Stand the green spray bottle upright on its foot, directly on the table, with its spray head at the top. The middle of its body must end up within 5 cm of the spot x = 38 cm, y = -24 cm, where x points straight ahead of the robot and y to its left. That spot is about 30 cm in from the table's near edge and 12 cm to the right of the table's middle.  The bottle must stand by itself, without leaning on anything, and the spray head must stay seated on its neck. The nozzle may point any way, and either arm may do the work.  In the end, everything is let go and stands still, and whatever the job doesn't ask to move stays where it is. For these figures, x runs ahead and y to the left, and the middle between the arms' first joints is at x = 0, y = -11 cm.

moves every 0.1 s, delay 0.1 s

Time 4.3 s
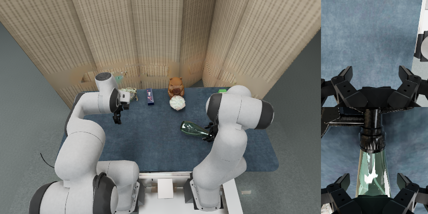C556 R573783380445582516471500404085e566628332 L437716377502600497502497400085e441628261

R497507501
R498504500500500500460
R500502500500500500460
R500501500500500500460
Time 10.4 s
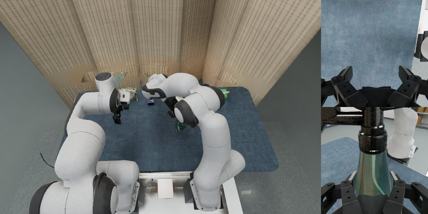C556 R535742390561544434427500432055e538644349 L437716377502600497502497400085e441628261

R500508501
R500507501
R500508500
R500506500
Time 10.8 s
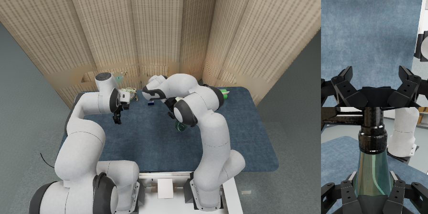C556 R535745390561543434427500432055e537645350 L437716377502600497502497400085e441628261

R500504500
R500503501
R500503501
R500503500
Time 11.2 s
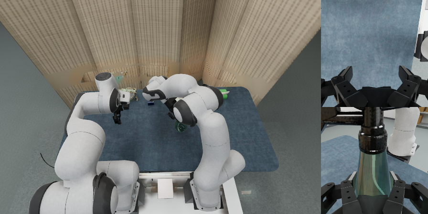C556 R535746390561543434427500432055e537646350 L437716377502600497502497400085e441628261

R499501500
hold
hold
R500501501500500500530
R500501501500500500530
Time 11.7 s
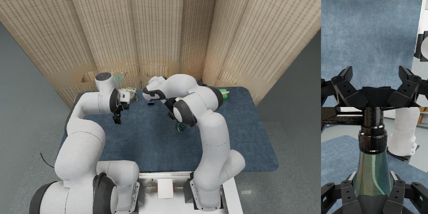C556 R535746390561543434427500432055e537646350 L437716377502600497502497400085e441628261

R500501501500500500530
R500501501500500500522
R500501501500500500512
hold
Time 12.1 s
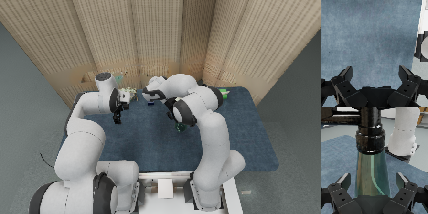C556 R535746390561543434427500432085e537646351 L437716377502600497502497400085e441628261

hold
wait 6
R487486513
R475472526
R466462535
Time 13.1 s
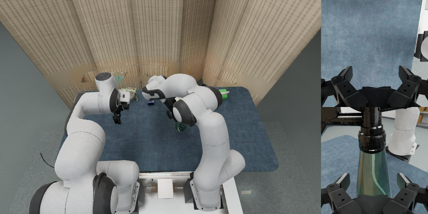C556 R531742395562544435427500431085e535649352 L437716377502600497502497400085e441628261

R467465532
R482483518
R494495506
R502501498
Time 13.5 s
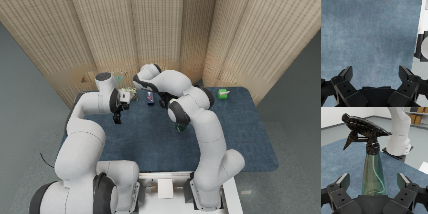C556 R523733403562543434427500432085e532655356 L437716377502600497502497400085e441628261

R501501498
hold
hold
hold
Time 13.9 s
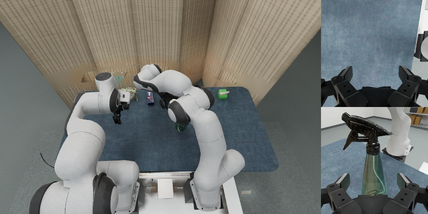C556 R523733403562543434427500432085e532655356 L437716377502600497502497400085e441628261

hold
hold
hold
hold
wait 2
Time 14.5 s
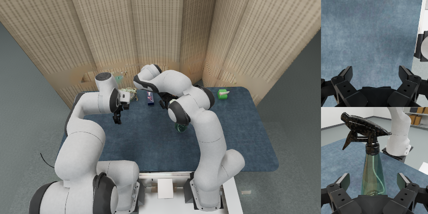C556 R523733403562543434427500432085e532655356 L437716377502600497502497400085e441628261

hold
hold
hold
hold
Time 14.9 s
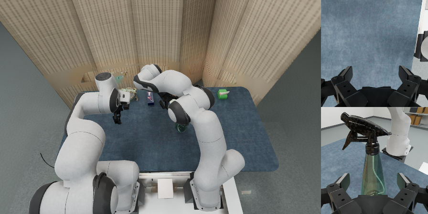C556 R523733403561543434427500432085e532654356 L437716377502600497502497400085e441628261

hold
hold
hold
hold
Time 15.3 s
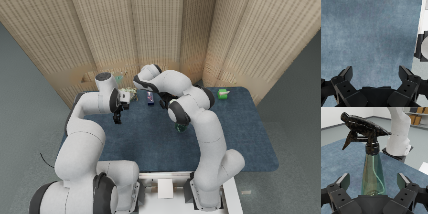C556 R523733403561543434427500432085e532654356 L437716377502600497502497400085e441628261

done
